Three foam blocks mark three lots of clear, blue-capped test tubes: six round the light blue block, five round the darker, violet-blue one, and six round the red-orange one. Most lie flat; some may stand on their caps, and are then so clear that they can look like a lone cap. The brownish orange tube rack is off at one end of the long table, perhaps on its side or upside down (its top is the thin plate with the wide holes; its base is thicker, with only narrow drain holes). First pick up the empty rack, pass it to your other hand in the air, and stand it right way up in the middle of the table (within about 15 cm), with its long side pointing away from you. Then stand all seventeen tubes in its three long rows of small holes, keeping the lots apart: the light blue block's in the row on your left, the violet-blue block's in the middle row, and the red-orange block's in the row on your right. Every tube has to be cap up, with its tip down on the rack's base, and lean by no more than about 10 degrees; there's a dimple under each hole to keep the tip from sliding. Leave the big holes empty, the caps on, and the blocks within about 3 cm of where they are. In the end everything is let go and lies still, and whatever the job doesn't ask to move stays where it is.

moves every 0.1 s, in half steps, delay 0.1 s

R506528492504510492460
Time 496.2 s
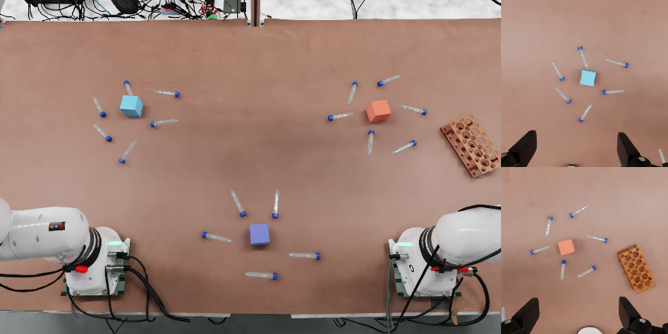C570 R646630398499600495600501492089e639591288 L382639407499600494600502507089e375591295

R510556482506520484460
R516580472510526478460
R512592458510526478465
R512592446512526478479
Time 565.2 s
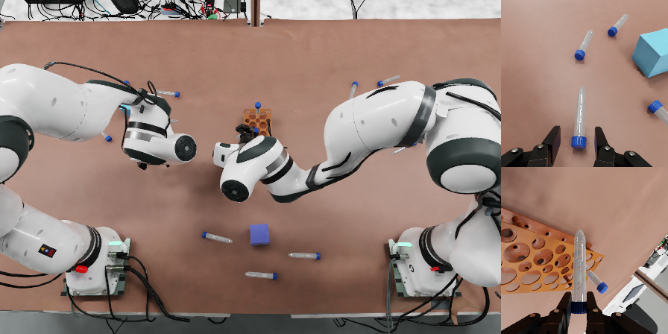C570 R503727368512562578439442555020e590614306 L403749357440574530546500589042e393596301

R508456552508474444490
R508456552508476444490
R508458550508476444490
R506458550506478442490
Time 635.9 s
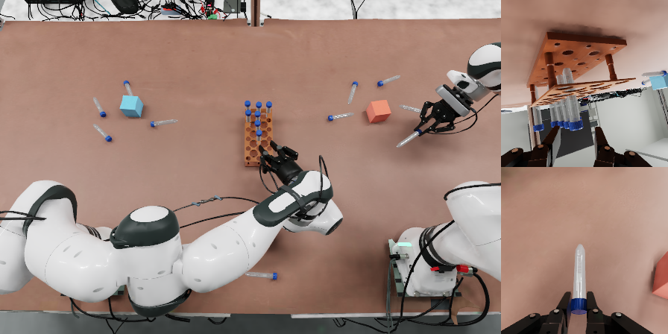C570 R650744373452581466445503583020e676608307 L512734355449530581414476455042e452652257

R504412530520462452490 L505498406446504532500
R500418538522462456490 L503502404446506532500
R496422546524462460490 L503504404446506532500e494468520
R488426554528462462490 L503506404446506530500e496472522
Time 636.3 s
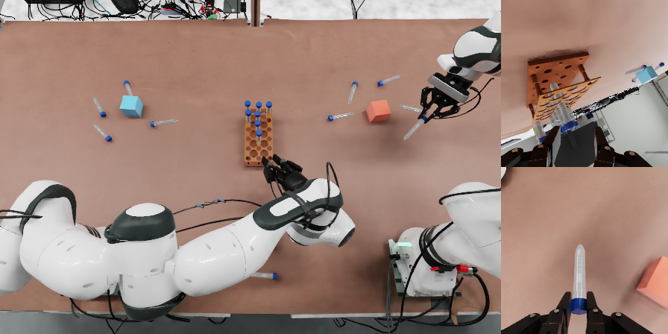C570 R650732379476591467431508572020e661600304 L514731342446537576419454465042e451647257

R482428562530462466490 L503506406444506528500
R486444550524472474490 L504504434456506520500
R480446550524470478490 L504506434456506520500
R474448558526468478490 L502510428456506520500
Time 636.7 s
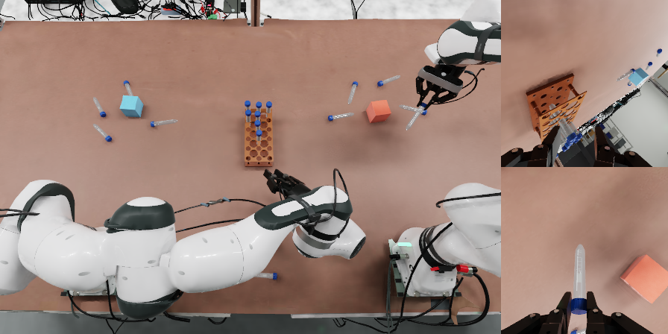C570 R646723387494597475421511561020e651596301 L515731330444544570425438478042e451645259

R476454554524470482490 L500512432460506518500
R464450556526468484490 L502510428458506518500
R458446562528466484490 L502510424456508520500
R460448558526468486490 L500508430458508518500
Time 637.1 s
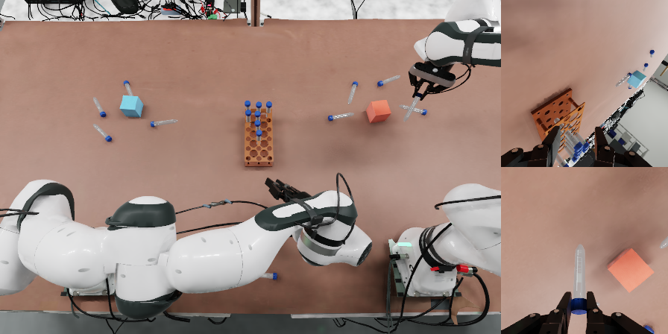C570 R641719394504599485415511552020e646594299 L516731322442548565430429491042e451645259

R452448556526466486490 L502510430458508518500
R444448558528464486490 L502510426456508518500
R446450556526464488490 L502510428458508516500
R436450552526464488490 L502512428456510516500
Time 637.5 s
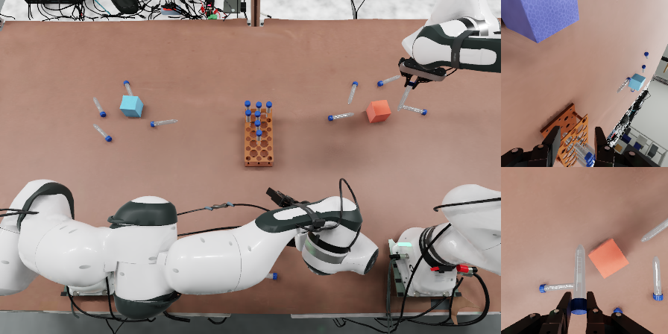C570 R633714402510599497409510541020e642593298 L516731313440552561437422505042e451645260

R432452550528464490490 L502512426456510516500
R430452550528464490490 L502512426456510516500
R424454544528464490490 L502512426458510516500
R422458538526464490490 L504514426458512516500
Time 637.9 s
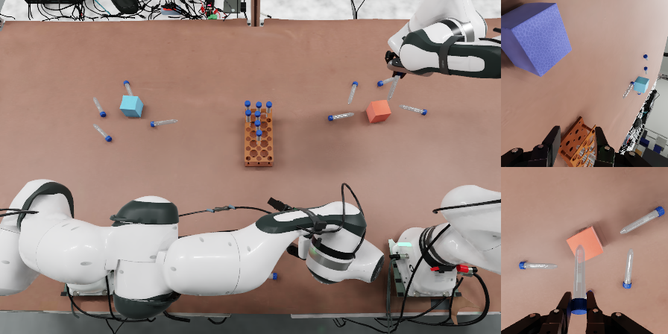C570 R622709410511599510404508528020e639593297 L517732304439557555444420520042e451646260

R416460535526464492490 L504516426456512516500
R442468524520472492490 L504516444466508512500e506510514
R440472520520474494490 L504518446466508510500
R436472518522472494490 L506522444464510510500
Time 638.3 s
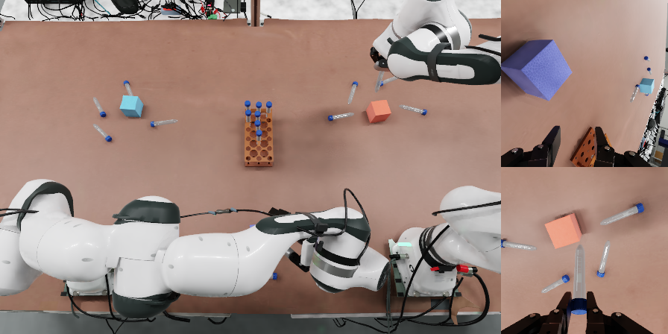C570 R609706414510597521401507516020e637593297 L517732296438560550450420534042e451646260

R420472520524468496490 L506520440462514512500
R436476512520474494490 L504518448468510512500
R432476508520474496490 L504518442466510512500
R424478508520474498490 L506522436464512512500
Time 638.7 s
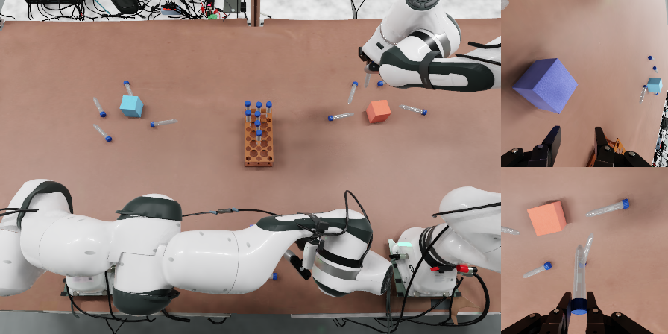C570 R599704417507595530400506504020e635593296 L518733290438563546455423545042e451647261

R412476509522470498490 L506526430460514512500
R430480504518478498490 L506524442466510510500
R424484500518478502490 L504524440466510510500
R418486498518478504490 L506524438464512510500
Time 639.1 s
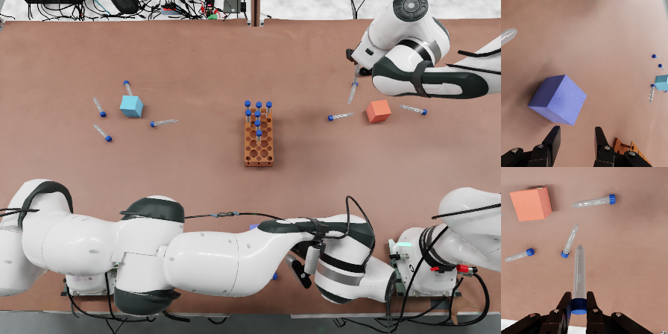C570 R588703417503593537401507492020e634593296 L518734283437565542461427556042e452649261

R404488497520474504490 L506526430460514510500
R422492494514480504490 L504522442466510508500
R414494491512480506490 L504522440466512508500
R410496489512478510490 L504524438462512508500
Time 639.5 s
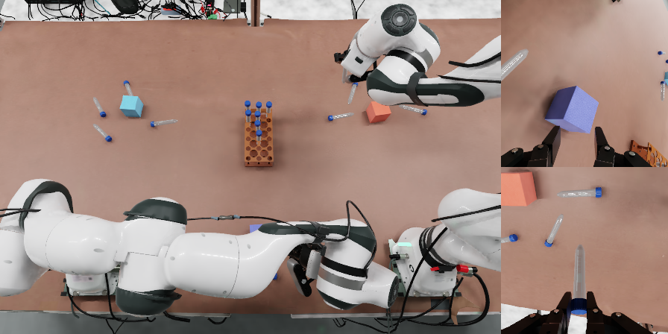C570 R578701416499590544402508482020e633593296 L519735276437568538467433566042e452651260

R396498487514474512490e496506516 L504526430458514510500
R416500487510478510490 L504524442466512508500
R418502482510478510490 L504524442466512508500
R414502481512478510490 L504526440464514508500
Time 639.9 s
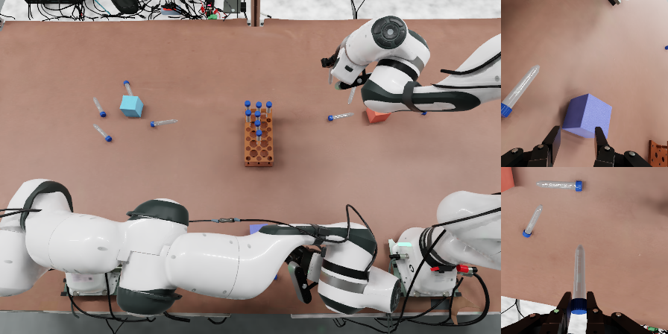C570 R566702414491587548404506472020e633593298 L519737270437570533474440576042e453652260

R404502477512476510490 L502528434460516508500
R422504478508480510490 L502524444466512506500
R420504474508478510490 L502524446464512506500
R416504473508478512490 L504524446462514506500
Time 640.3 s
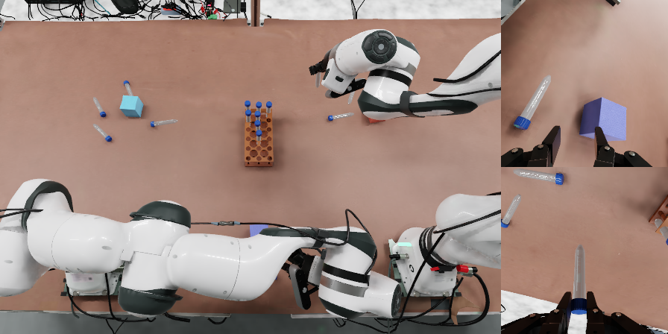C570 R555702410484584551408505462020e632594300 L519739264437572529480449583042e453654260

R408504467510474512490 L504528442458516506500
R424504472506480510490 L504526450464512504500e506514518
R422504470506480512490 L506528452464512502500e504510522
R418502466508478512490 L508530456464514502500
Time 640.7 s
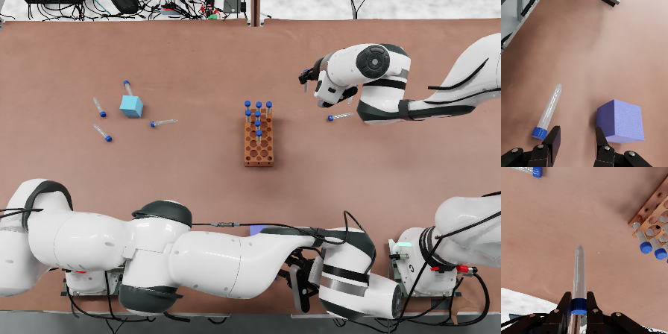C570 R545704405476582552412504453020e632595303 L518740259436573524487459590042e453655261

R406502461508476514490 L510532462462518500500
R424502470506480512490 L510528470470518500500
R422502466504480512490 L508530470470518498500
R422504464504478512490 L504530470468520500500e502498526
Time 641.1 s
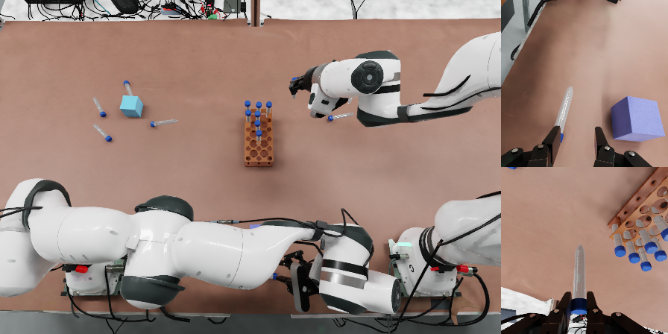C570 R535706399468579552417503445020e631597305 L519742255436575517492471595042e454655264

R422504462504478512490 L502530470468520500500e502496532
R426504464504480510490 L500528472468518500500
R444500476502486508490 L502526478474512498500
R450498480502486508490 L500524482476512498500
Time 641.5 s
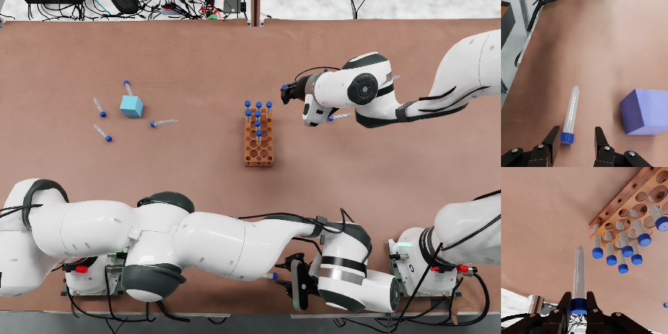C570 R527708393461577551422502438020e629598308 L519744253437576513498482598042e454655267

R456498482502488508490 L500522482478514498500
R458498480502488508490 L498518482478516498500e500496530
R460498480500488508490 L498516482480514498500e500496532
R462498482500490508490 L498514480480512498500
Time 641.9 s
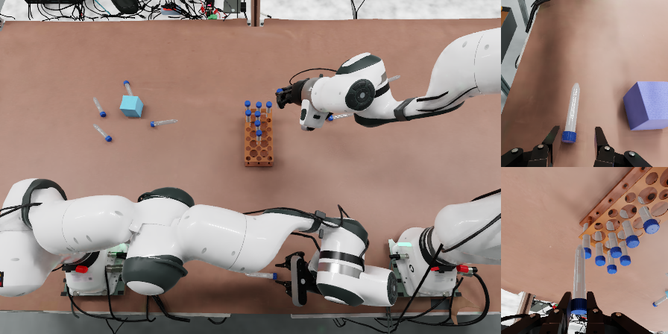C570 R523709390458575551424502434020e629599310 L519746253438577511502488599042e454655269

R464498484500490508490 L498516480480510498500
R464498484500490506490 L498520482482510498500
R464498482500490506490 L498520480482512498500e502508526
R466496484498492506490 L498518480484512498500e502510526
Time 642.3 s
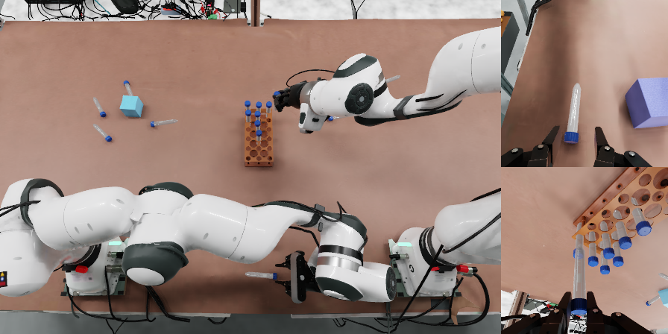C570 R521710388455574550426501432020e628600311 L519746253438578508505493600042e454654273

R470494488498494506490 L498516478484510498500
R474492490498494506490 L496516478486506500500
R476492492500494506490 L496514480490504500500
R478492492500494504490 L496514478492504500500
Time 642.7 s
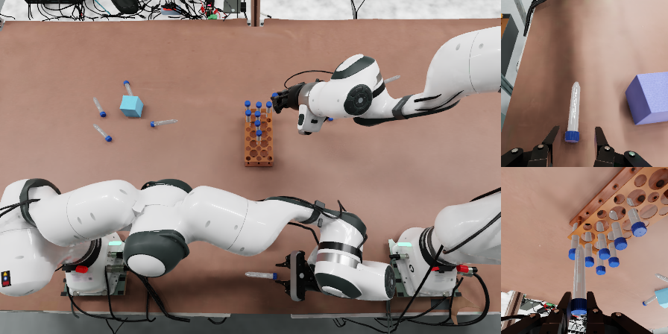C570 R520710388454574549427501432020e628600312 L520747253438579507507497600042e454655276

R478492492498494504490 L498512478492506500500
R480494494 L498512482494504500500
R488496498 L500510490494504500500
R496500500 L502506496
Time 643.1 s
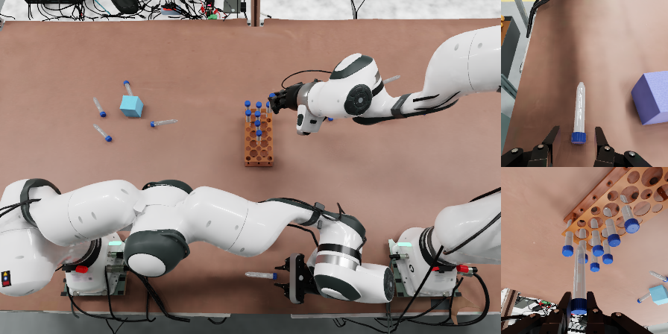C570 R517709386452573548429499430020e628601312 L519748250438578506508499600042e454656276

hold
hold
hold
hold
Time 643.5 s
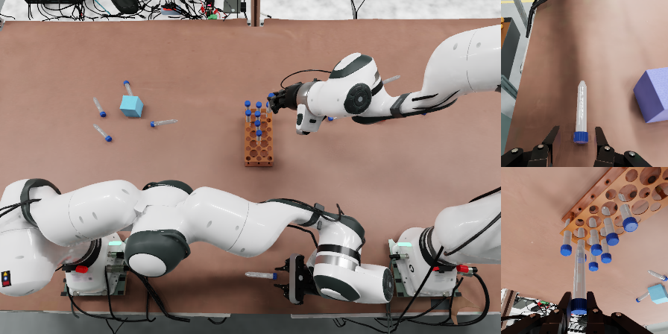C570 R517709387451573547429498430020e628601313 L519749250438578506509500600042e454656276

hold
hold
hold
hold
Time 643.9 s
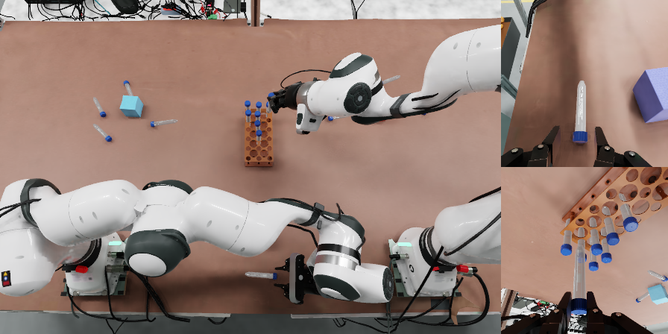C570 R517709387452574547429499430020e628601313 L519749250438579505509500600042e454656276

hold
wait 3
R500532502 L494514500
R498562504 L488528500
R498564506 L488530500
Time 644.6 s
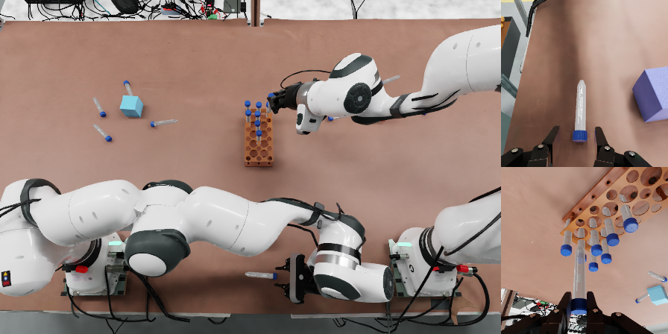C570 R517710386452574547430499429020e628601314 L519749250438579505509500600042e454656276

R492562508 L484536502e500506530
R488548512 L484538506502498500500e498508536
R486530516502504504490 L484536504
R484516516504506506490 L486532500500494500500
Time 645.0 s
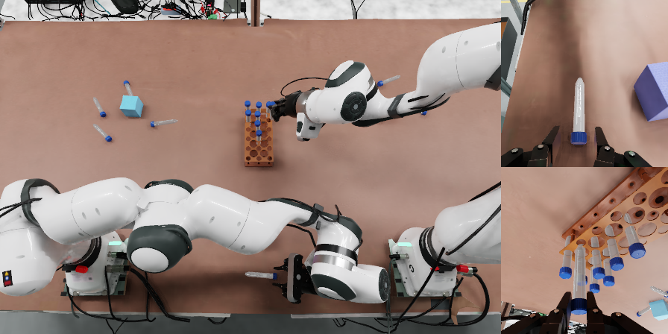C570 R518721385453576545430500428020e628606320 L518753251438578506511501599042e455658278

R486502516504506506490 L488524500502494498500
R486494514506504506490 L490514498504496498500
R488488514506504506490 L492508496504496498500e498506524
R488488514506504504490 L492504496506496498500e498508524
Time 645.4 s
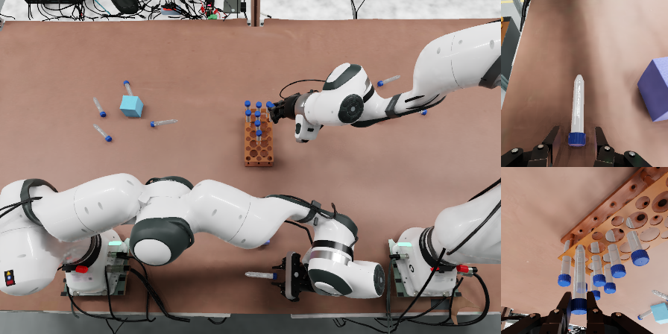C570 R518723386453576545430499428020e628608323 L517756251438579505510502599042e455659280

R488488512504504504490 L490504496504494500500
R488490512504504504490 L486506498504494504500
R490496510504504506490 L486508502
R492502506502504504490 L490508502
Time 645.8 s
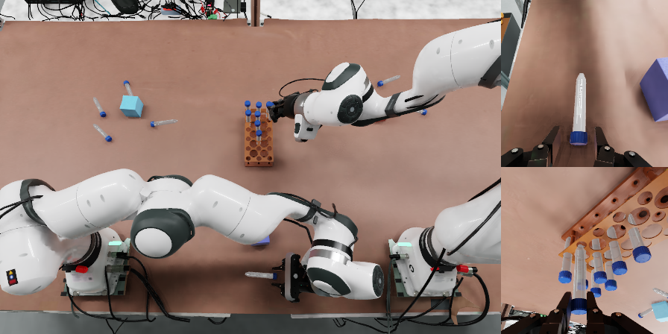C570 R517723387453575547430500429020e628608323 L517757251439579504508501600042e454660283

R496512502 L496506498e500516510
R498516500 L498504498e500518512
R498518500
R498520500 L500504498
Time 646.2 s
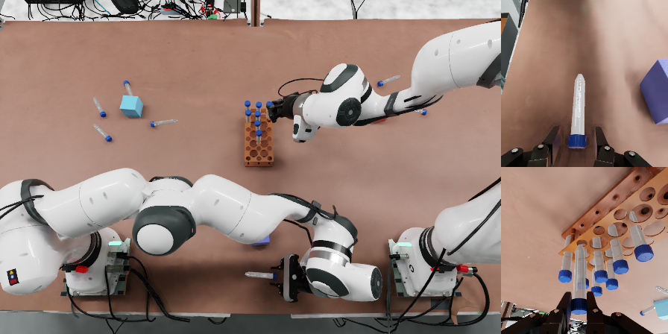C570 R517724387453574548429500430020e628609324 L516758251439579506509500600042e455662283

R498522500
R498524500
R496532500 Le500514508
R496536500 Le500516510
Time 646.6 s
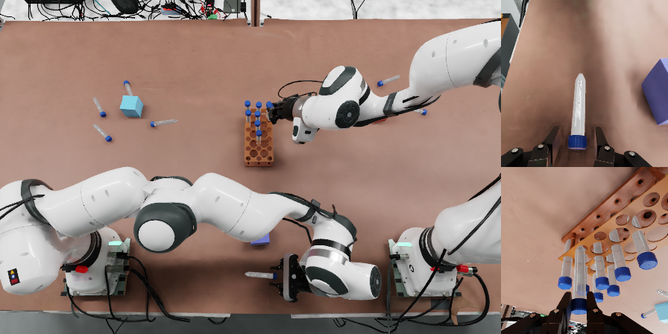C570 R517727387453574548429501430020e628610326 L516758251438579505509500600042e454663284

R496532498 L502498496
R496530500
R498526500 L500504500
R498522500
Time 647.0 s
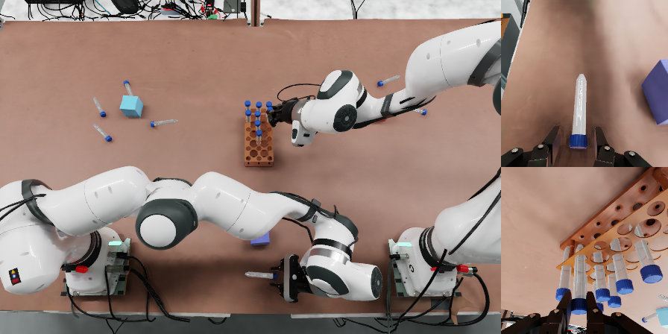C570 R517731387453574548429500430020e629613329 L516758251438578505508500600042e455665285

R498522498
R498520498
R498520498 Le498504510
R498516498 Le498506512
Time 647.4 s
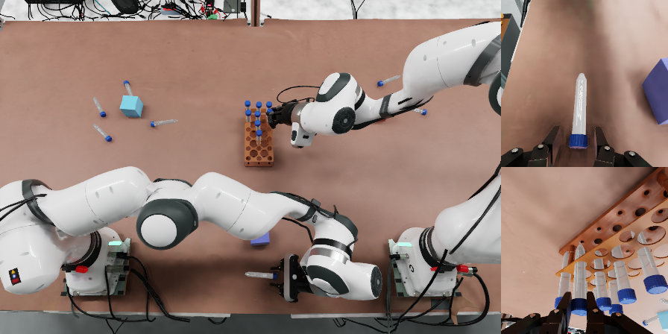C570 R517734388453574548429500430020e629616331 L516758251438578505508500600042e455665285

R498510498
R498506498 L498504500
R498502498498500502514 L498504502498500500460
R498500498500500502509 L500502502498500500460
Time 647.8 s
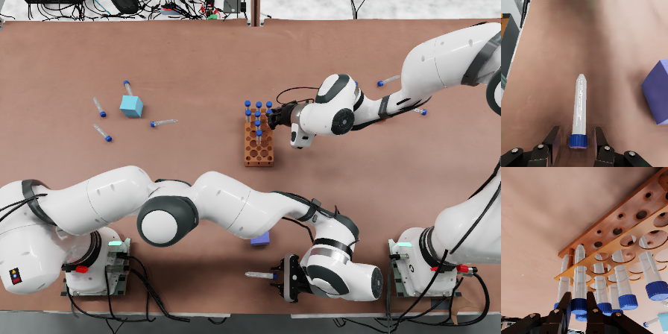C570 R517736388452574548429500430020e629617332 L516758251438578505508500600041e455666286

R500500498500500502509e494496496 L500500500500500498460
Re494496496 L502500498500502498474
L500500498500502498479
L500500498500502498479
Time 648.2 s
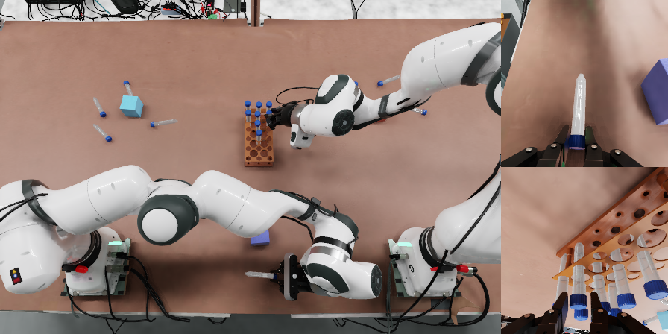C570 R516736387452573548429499430029e629617332 L516758251438578505508500600020e454667286

L498502498500502500479
R504502500
hold
hold
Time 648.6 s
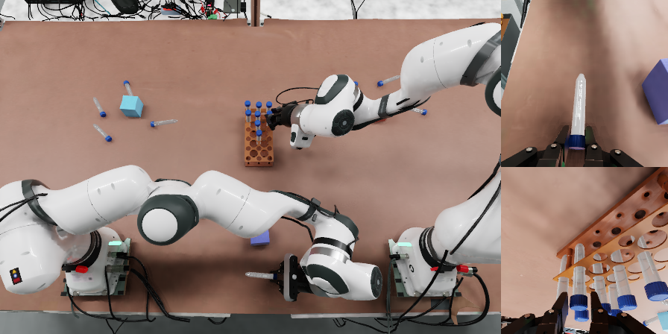C570 R516736387452573548429499430029e629617333 L516758250438578505508500600020e454666286

R502496498
R502496500
R502496500
R502496500
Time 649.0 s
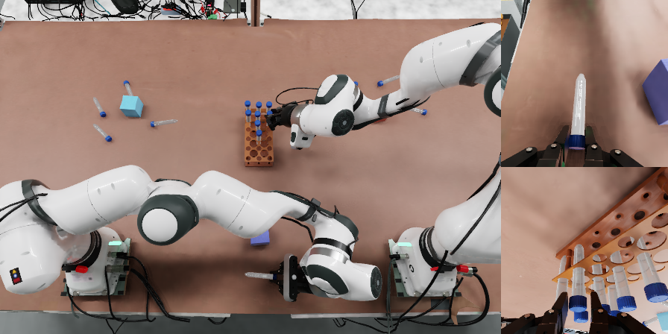C570 R516737387452573548429499430029e628617333 L516758250438578505508500600020e454666286

R502496500
R502496500
R502496500
R502496500
R502496500
R502496500
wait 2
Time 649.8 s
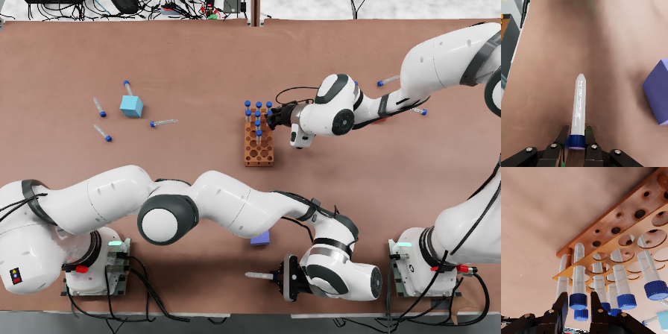C570 R516736388452573548429499430029e628617332 L516758250438578505508500600020e454667286

R504502498
R502502498
R502504498
R502476496 L502480502
R502450498 L502462502
R518434504492516498513 L500448508510492498490
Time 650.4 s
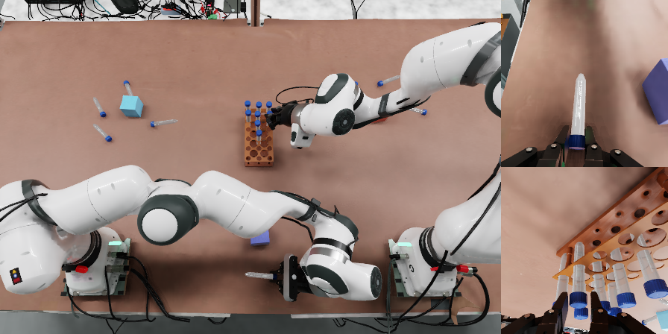C570 R516735387451573548429499429029e628616331 L516758251438579505508500600020e454666286

R534428514486530494513 L498436514520486498490
R564442524486536492512 L492430524526480498490
R584458527486536490500 L484430530530478498490
R586478523488530492500 L482440532526480500490
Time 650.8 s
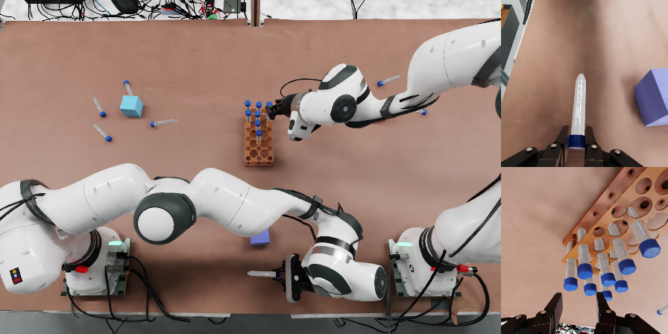C570 R519725390458576549419493441042e627609324 L518752252441580507502493600020e454663287

R594494523486530492500 L478444540526480500490
R600506525486532492500 L476446546528480500490
R592512523486528492500 L476450542526482500490
R568514516476554516500 L476446552528480500490
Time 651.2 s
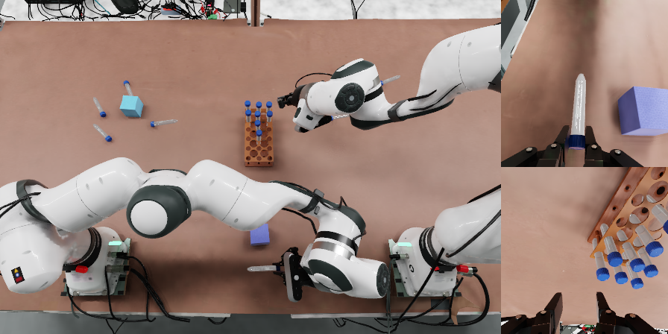C570 R530721395468580551410490458042e628603317 L518746258442580511492481598020e453657290

R542514506466584540500 L476442558532478498490
R522514498458608558500 L476440568536476496490
R514512494456620568500 L476438572538474496490
R512512494454626570500e494496494 L476438576538474494490
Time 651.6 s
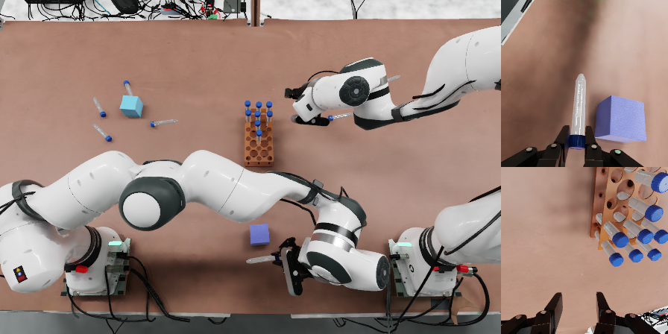C570 R536722397471581550406466500042e629602315 L517741266442580515481469593020e451652293

R512512494454628572500 L476440578538474494490
R512510494452630572500 L476442578538474492490
R510510494454630574500 L476444578538474492490
R508510492454628574500 L478444578538474492490
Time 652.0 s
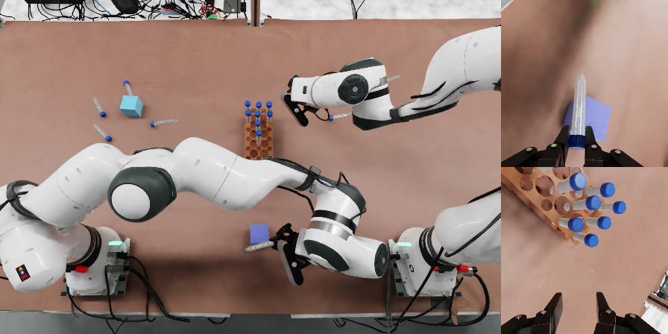C570 R536722398472581551447443563042e628602314 L516735276443580520467456584020e448646297

R510512492454628576500 L478446578538474490490
R510512492452630578500 L480446578538474490490
R510514492450632578500 L478446578538476488490
R510514492450632578500 L480448578538476488490
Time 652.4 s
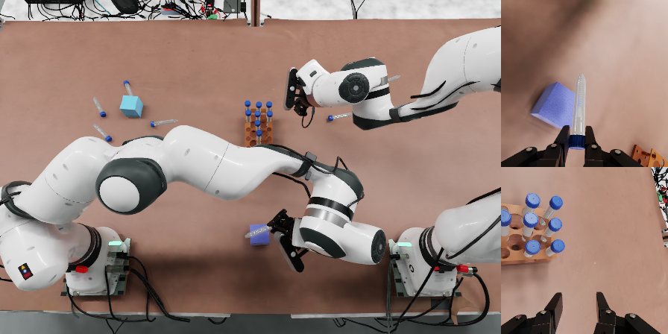C570 R537722398472581551521453586042e628601314 L514729288444579526455445570020e445640300

R508514492452626574500 L480450578538476486490
R508514490464594554500 L486460554528482490490
R536516502474568530500 L488464550526484490490
R564516514480550512500 L490466548526484488490
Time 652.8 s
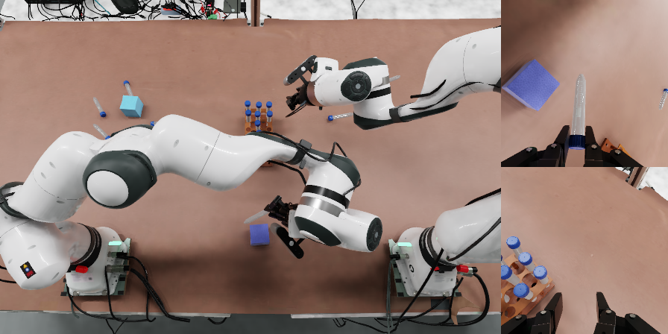C570 R537722398473582551577487562042e627601313 L512724298445578531445438556020e442635303

R576518520484538502500 L492470544524484488490
R590520523488538496500 L492468550526482486490
R600524525488538494500 L492466554526482486490
R590524519488534494500 L492466550524484486490
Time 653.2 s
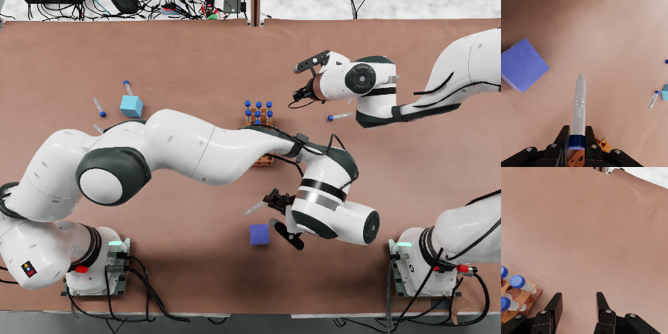C570 R546722402480584551589495545042e628600312 L512721305446577535438436545020e439632304

R594526519488536494500 L492466552524484486490
R596528521488538494500 L492464554526482484490
R588530517490534492500 L492466548524484486490
R590530517490536492500 L492466552524484484490
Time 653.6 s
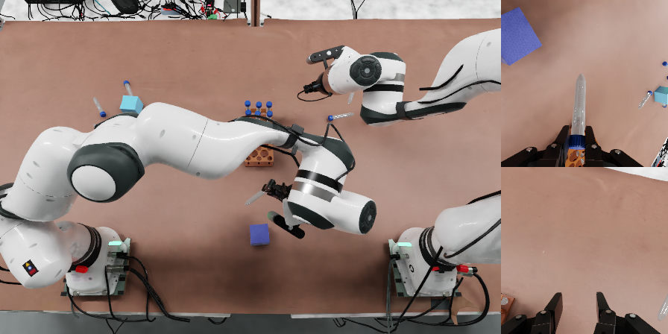C570 R558723407490585551596495527042e630599310 L511718313448576539431436532020e437629305

R594532519490538494500 L492466554526482484490
R584532515490534494500 L492468548524484484490
R588532519490536494500 L492468552524484484490
R590534521490538494500 L492468554526482482490
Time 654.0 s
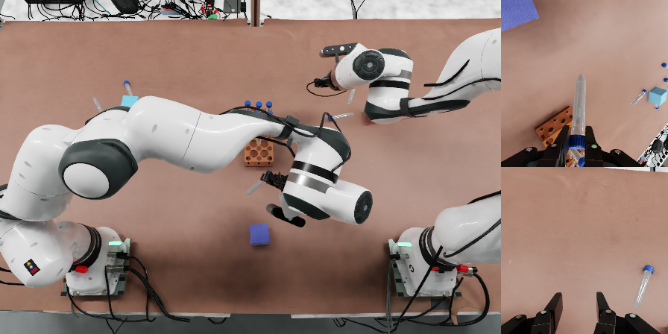C570 R570725412500586550599494509042e631599310 L510716321449575542424438520020e434626306

R580534522492534494500 L492468548524484484490
R582534526494534494500 L492468552524484484490
R584540527494536494500e502516528 L492468554524484482490
R574540526494534496500 L494470548522484482490
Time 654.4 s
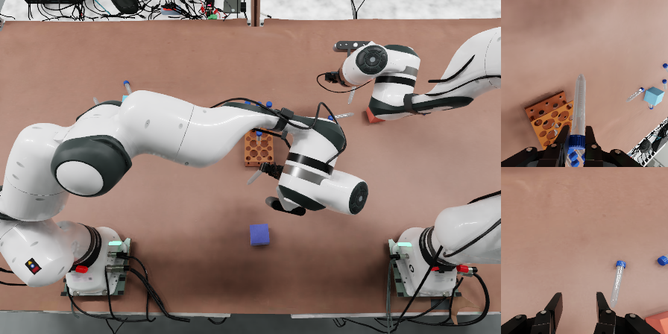C570 R582726416511586549599493490042e632599311 L509714329451574546419442508020e432624307

R576546528494534494500 L492470550524484482490
R574552528494536494500 L492468554524482482490
R564554526492532494500 L494470548524484482490
R566564530494532494500 L494470548524484482490
